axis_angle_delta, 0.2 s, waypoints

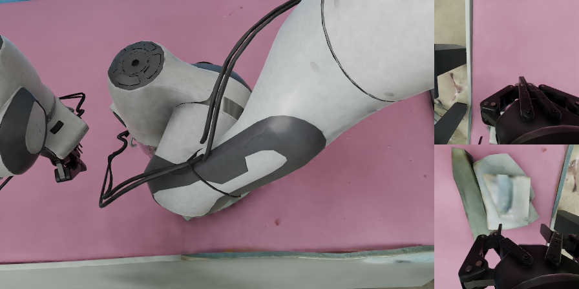R 316 154 99, 2 2 -100, -100 -5 -2, 82. L 335 355 97, -1 0 -100, 97 23 -1, 0. Camera -1 -2 847, 45 11 -89, 5 -99 -10

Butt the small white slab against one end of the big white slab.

right position: 1.7 2.0 -1.3; rotation: -0.11 0.12 0.99 10.9; gripper: 8.7
left position: 0.4 0.3 0.2; rotation: 0.53 -0.68 0.51 0.7; gripper: 0.0
